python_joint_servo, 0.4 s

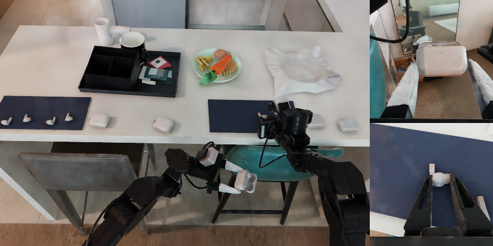R joints 7 138 -88 -23 8 -4, 603 -235 25, 87 25 -43, 28 -96 1, 23. L joints -36 169 -109 -80 -69 -22, 371 -136 23, -29 -95 9, -96 29 -1, 59. Camera 5 15 751, 61 2 -79, 6 -100 2
right.servo_j([0.118, 2.413, -1.536, -0.396, 0.147, -0.066])
right.gripper.move(0.023)
left.servo_j([-0.628, 2.944, -1.907, -1.397, -1.199, -0.392])
left.gripper.move(0.059)

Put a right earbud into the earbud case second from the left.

right.servo_j([0.112, 2.388, -1.513, -0.380, 0.181, -0.080])
right.gripper.move(0.000)
left.gripper.move(0.019)
